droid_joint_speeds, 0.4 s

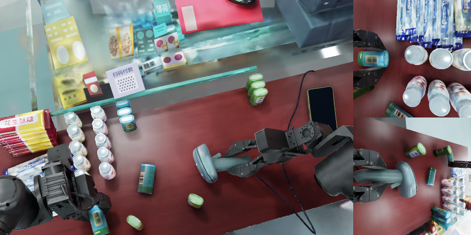R joints 2 -43 12 -127 5 39 74, 357 -129 51, 5 64 -77, 100 -8 0, 34. L joints -60 69 -75 -109 163 43 80, 320 251 35, -19 -4 -98, 10 -99 3, 40. Camera 161 73 1014, 35 -9 -93, -24 -97 0

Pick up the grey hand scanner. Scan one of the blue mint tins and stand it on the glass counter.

[-0.52, -0.04, 0.29, 0.16, 0.06, -0.42, 0.27, 1.00, -0.10, 0.21, 0.23, -0.10, -0.24, 0.52, -0.51, 1.00]
